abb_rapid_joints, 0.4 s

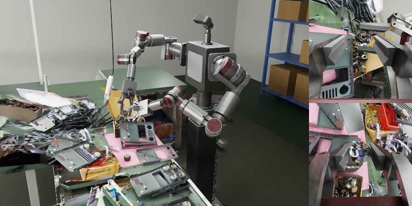R joints 5 96 -8 -34 105 49 -37, 516 80 194, 30 51 -81, 95 -6 32, 37. L joints 51 69 -63 -94 -60 55 -47, 503 120 207, 37 -82 -44, -22 -54 81, 48. Camera 938 1738 880, -32 -88 -34, -94 34 0
T_ROB_R: MoveAbsJ [4.5,95.6,-7.8,-34.3,104.6,49.2,-37.3], vmax, fine, tool0;
T_ROB_R: g_MoveTo 37.4;
T_ROB_L: MoveAbsJ [50.7,68.9,-62.5,-94.5,-59.7,54.6,-46.9], vmax, fine, tool0;
T_ROB_L: g_MoveTo 48.0;

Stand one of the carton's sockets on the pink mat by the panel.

T_ROB_R: MoveAbsJ [4.8,96.6,-7.2,-32.4,104.9,50.7,-38.9], vmax, fine, tool0;
T_ROB_R: g_MoveTo 0.3;
T_ROB_L: MoveAbsJ [50.4,69.3,-62.4,-94.6,-58.9,54.7,-48.3], vmax, fine, tool0;
T_ROB_L: g_MoveTo 49.7;
